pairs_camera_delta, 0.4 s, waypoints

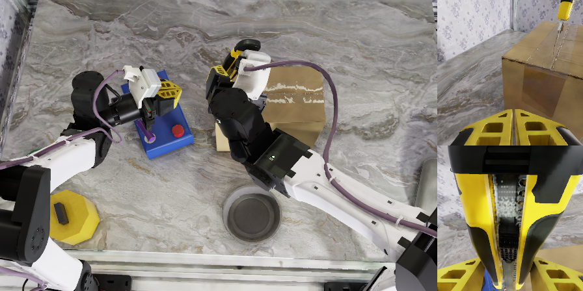R 21 -136 769, -14 -77 62, 95 8 31, 35. L -90 -114 867, 89 -35 30, 45 82 -36, 0. Camera 935, -2 -35 -94

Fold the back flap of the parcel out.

R: position x=+0 y=+0 z=+0 rotation rx=+0.0 ry=+0.0 rz=+0.1 grip=-35 | L: position x=+15 y=-12 z=-3 rotation rx=+3.2 ry=+2.6 rz=+3.3
